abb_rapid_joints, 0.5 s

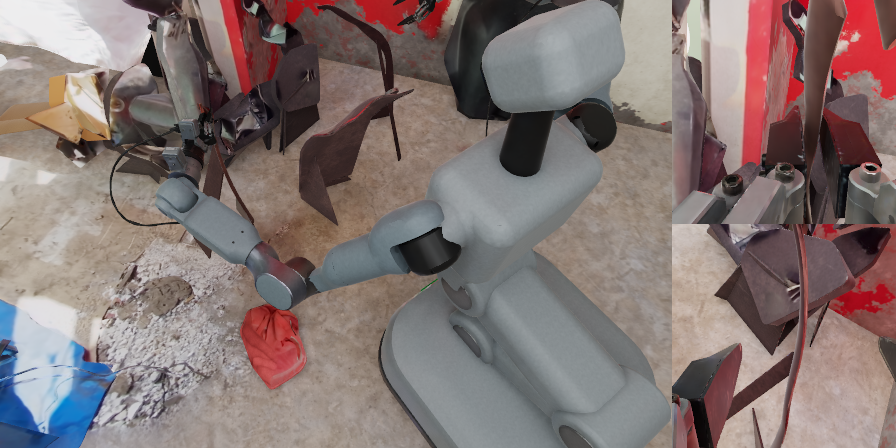R joints -132 -39 80 54 69 8 -53, 711 -336 557, 53 57 -63, 85 -41 34, 70. L joints 27 -55 -30 -56 -30 11 62, 718 327 525, 74 -68 -1, -67 -73 12, 9. Camera -229 570 1460, 41 -29 -86, -58 -81 0
T_ROB_R: MoveAbsJ [-131.9,-38.6,79.5,54.3,69.5,8.0,-52.9], vmax, fine, tool0;
T_ROB_R: g_MoveTo 70.0;
T_ROB_L: MoveAbsJ [26.9,-54.7,-30.0,-55.6,-30.5,11.3,61.6], vmax, fine, tool0;
T_ROB_L: g_MoveTo 9.4;

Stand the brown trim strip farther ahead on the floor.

T_ROB_R: g_MoveTo 71.1;
T_ROB_L: MoveAbsJ [20.3,-57.2,-27.3,-42.7,-27.8,5.1,62.6], vmax, fine, tool0;
T_ROB_L: g_MoveTo 0.0;
